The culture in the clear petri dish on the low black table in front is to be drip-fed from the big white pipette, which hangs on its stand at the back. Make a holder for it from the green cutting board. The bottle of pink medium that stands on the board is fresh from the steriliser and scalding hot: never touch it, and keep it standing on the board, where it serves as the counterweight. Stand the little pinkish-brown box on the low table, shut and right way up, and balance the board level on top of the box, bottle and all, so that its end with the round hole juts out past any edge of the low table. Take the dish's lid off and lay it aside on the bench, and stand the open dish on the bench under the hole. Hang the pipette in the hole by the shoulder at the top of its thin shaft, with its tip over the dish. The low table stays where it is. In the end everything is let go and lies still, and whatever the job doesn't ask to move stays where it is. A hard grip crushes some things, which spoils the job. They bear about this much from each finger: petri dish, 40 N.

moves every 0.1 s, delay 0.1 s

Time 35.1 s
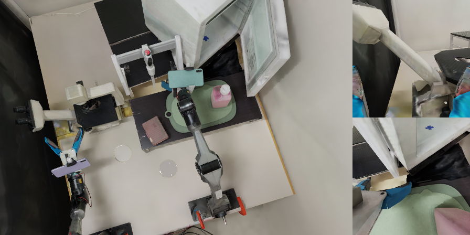C579 R500846364495577564600502506141 L366830302468498595594511532143

R517514473490503500500
R519515471490503500500
R520515469491503499500
R521514469492503499500
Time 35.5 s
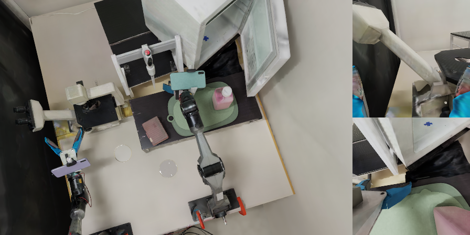C579 R502846360494578562600503506141 L366830302468498595594511532143

R521514470493503499500
R521514471493503499500
R520513473494503499500
R520513474494503499500
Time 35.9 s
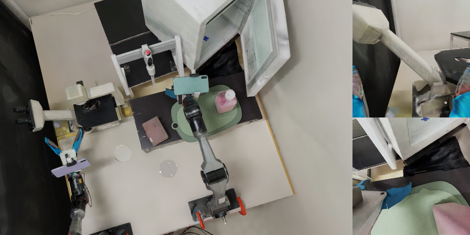C579 R505846354494579561600502507141 L366830302468498595594511532143

R517513479494504499500
R514513483494504499500
R510504491495504499500
R506496497495504500500
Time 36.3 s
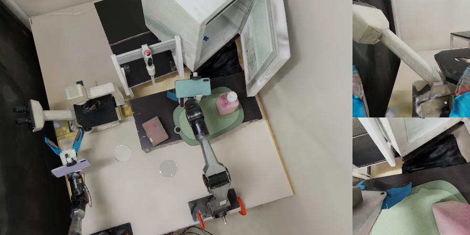C579 R507846351494579561600502507141 L366830302468498595594511532143

R502484499497503500500
R498472502501502500500
R492458500508501501500
R486443499514500501500
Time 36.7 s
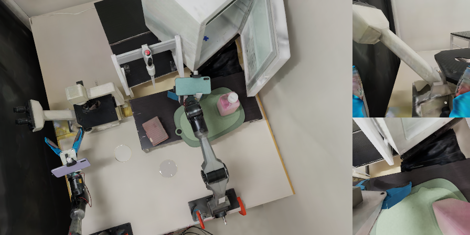C579 R508846350497584555600502503141 L366830302468498595594511532143

R489447502514500501500
R490452506513498501500
R493459509512498501500
R495462511512498501500
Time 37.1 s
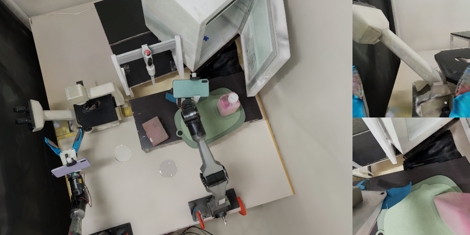C579 R506842346498583556600501501141 L366830302468498595594511532143

R495461512512498502500
R495461512512497502500
R494466512511497502500
R495474510509498501500
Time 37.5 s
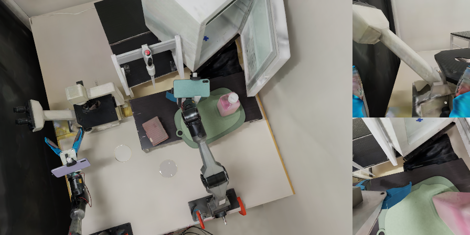C579 R506838347498581559600502501141 L366830302468498595594511532143

R496486506505498500500
R498496502
hold
hold
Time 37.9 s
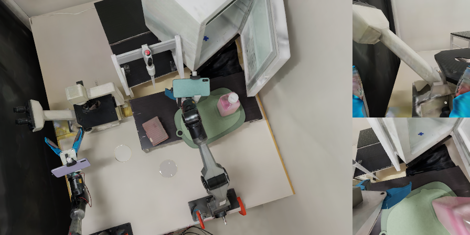C579 R505832350496577564600502503141 L366830302468498595594511532143

hold
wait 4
L522493490502504493494
L543486480505508485494
L561482472506512479490
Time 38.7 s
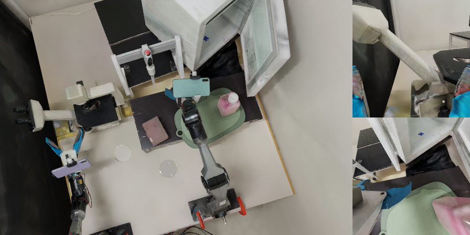C579 R505832350496577564600502503141 L369829300470498595595508530139

L568480471507513477493
L569483471506514475490
L568485471505515474493
L568488471504516473490
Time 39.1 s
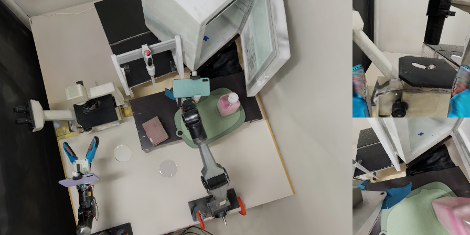C579 R505832350496577564600502503141 L391822291484496599597483515127

L568489472503517472493
L569491473500519471489
L570493474498519471492
R492489496504495501492 L572496475495520471489
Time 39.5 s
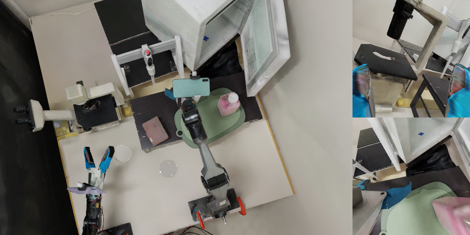C579 R505832350496577564600502503141 L414818283502495600589455496114

R485476492509489502492 L572498476493521471493
R478466489513485504485 L571500477490520470489
R474459490516483505486 L572501478487521470492
R472458492517484505485 L574501480485520472488
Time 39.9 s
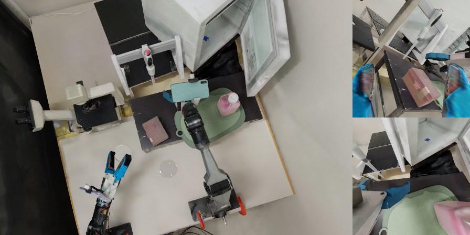C579 R500827347487571569599504515126 L438819275524500597569429483101

R471461493518484504485 L573499482483519472492
R471464495518486504485 L575502484480518474489
R469465497519487504485 L574507486476516474492
R470468499517489504485 L571510488475514477489
